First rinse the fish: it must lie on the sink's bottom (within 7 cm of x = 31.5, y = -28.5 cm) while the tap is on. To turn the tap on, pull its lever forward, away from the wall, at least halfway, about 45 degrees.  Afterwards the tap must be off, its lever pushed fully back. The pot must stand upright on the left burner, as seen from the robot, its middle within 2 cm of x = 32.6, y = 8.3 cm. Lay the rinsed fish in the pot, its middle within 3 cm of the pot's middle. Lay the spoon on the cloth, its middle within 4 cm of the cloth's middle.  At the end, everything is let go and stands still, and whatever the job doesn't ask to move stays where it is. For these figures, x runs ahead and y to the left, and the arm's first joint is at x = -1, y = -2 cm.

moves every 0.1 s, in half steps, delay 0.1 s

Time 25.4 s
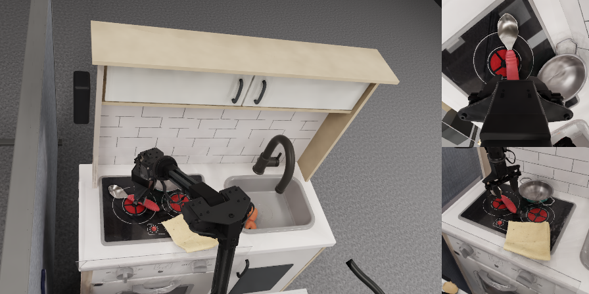C547 R507707393505599512464513408040

R496502499
hold
hold
R500522503
R502546504
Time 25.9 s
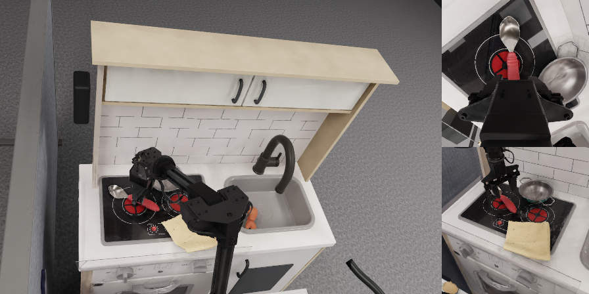C547 R507708393506599511464512408040

R503556505
R505554504
R504532501500500500460
R506514500498500499460
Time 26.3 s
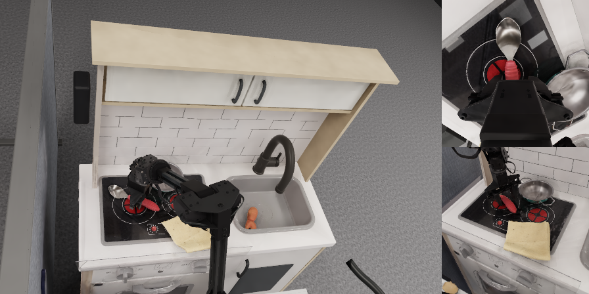C547 R506716394505599512465513407026

R503504500500500500474
R503502500501500498480
R503502500500502500480
R503502500500500500480
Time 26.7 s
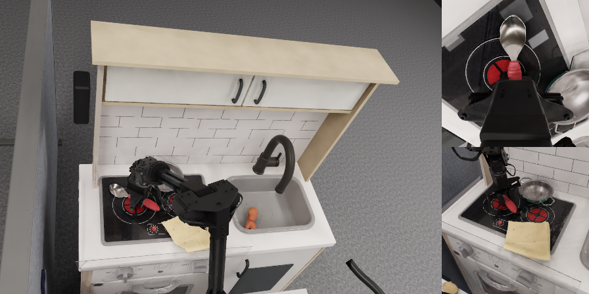C547 R506717394505599512466513407020

R500484500
R500464500
R507444498
R512428495
R508450497
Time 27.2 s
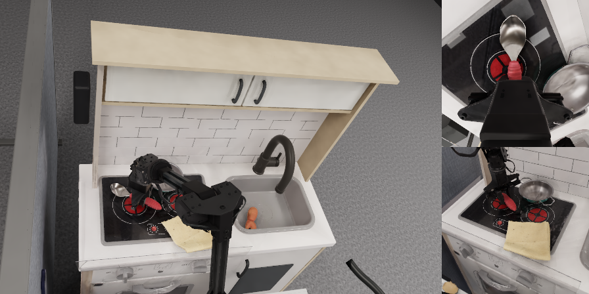C547 R508710392507599510466512407020

R504478501
R502492501
R500494500
R500496500
R500496500
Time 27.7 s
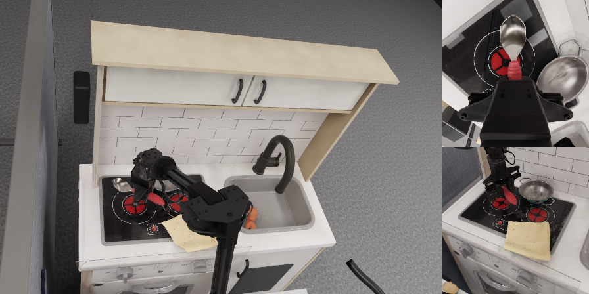C547 R508707393506599511466513407020

R500496500
hold
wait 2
R522498490
R544496480
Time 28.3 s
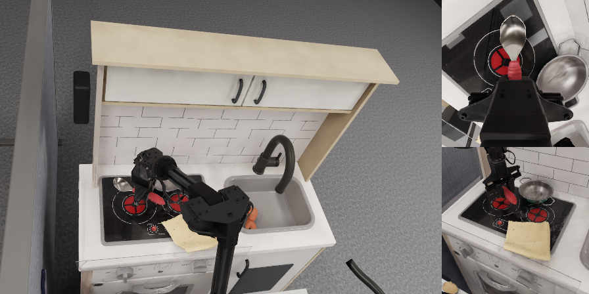C547 R509707392506599511467513406020

R562494475
R568496474
R562496475
R562496475
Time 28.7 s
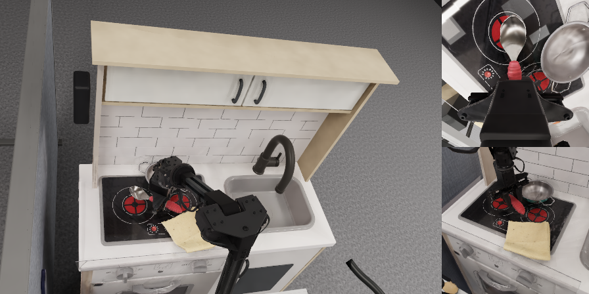C547 R522706386507599510467512406020

R565496475
R566496473
R566500473
R569506473
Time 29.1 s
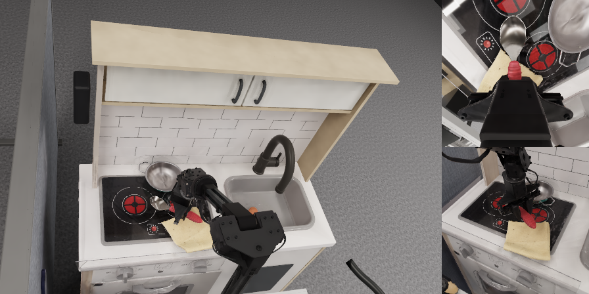C547 R534705381506599510468511406020

R553506480
R537520488
R528536490
R518544489
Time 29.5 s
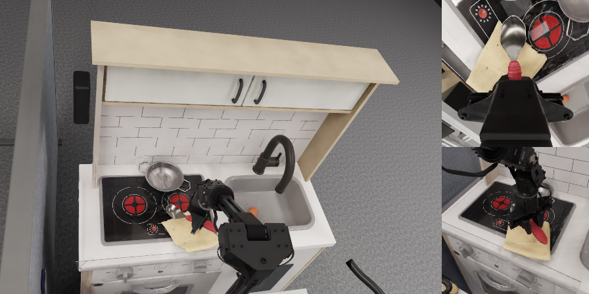C547 R543708378506599513467514407020

R508546494
R502532494497500500515
R501516496496500499515
R501506498498500499512
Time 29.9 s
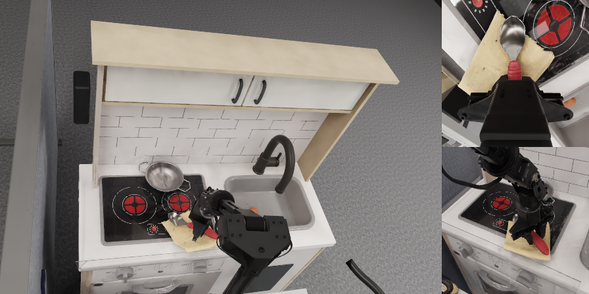C547 R544713377506599512466513407032

R501506498
R498506499
R500506497
R498504499
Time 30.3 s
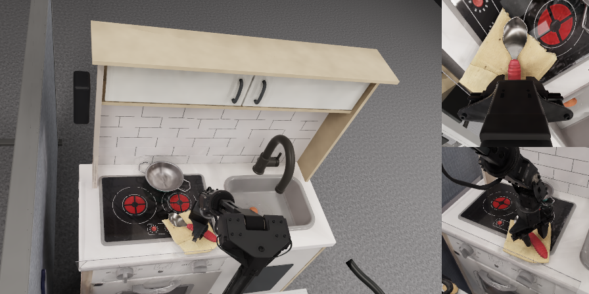C547 R544713377506599511466513407034

R497462503
R495422506
R495438512
R497470513509500502500
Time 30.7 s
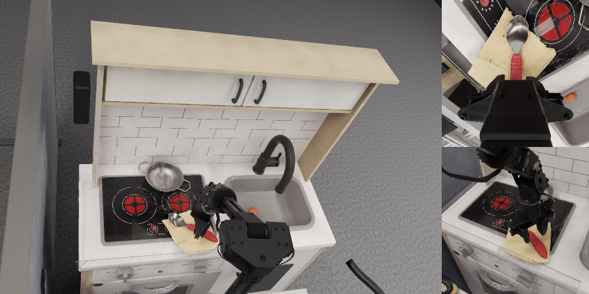C547 R544705378506599511465512407034

R497492503
R499496502
hold
R499496502
hold
R478498516501506498500
R457498531505512497500
